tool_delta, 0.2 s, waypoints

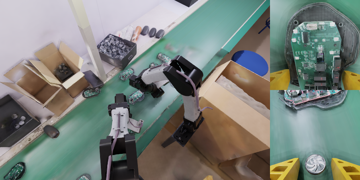R 154 793 433, 57 74 35, 53 -1 -85, 39. L -62 794 197, 0 100 -4, -27 -4 -96, 65. Camera 811, 0 88 47, 100 0 0

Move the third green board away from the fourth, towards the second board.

R501500500500500499501 L496490502502499500495
